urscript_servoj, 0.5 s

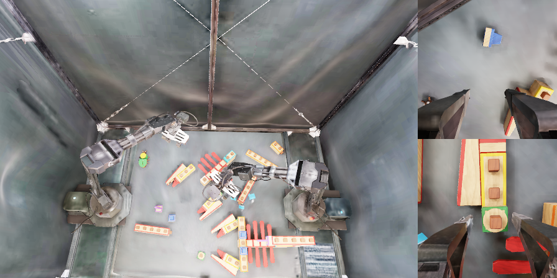R joints -17 16 20 28 48 -81, 56 -50 46, -28 23 -93, 70 71 -3, 47. L joints 45 15 4 0 70 -20, 290 176 108, 0 0 -100, -44 -90 0, 46. Camera -220 17 1235, 43 -1 -90, 2 -100 2
servoj([-0.3022, 0.2828, 0.3408, 0.4818, 0.8367, -1.4080]) # right
rq_move(80) # right
servoj([0.7886, 0.2641, 0.0657, 0.0083, 1.2299, -0.3492]) # left
rq_move(84) # left

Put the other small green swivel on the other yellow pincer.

servoj([-0.3062, 0.2198, 0.3088, 0.4528, 0.9121, -1.3521]) # right
rq_move(79) # right
rq_move(78) # left
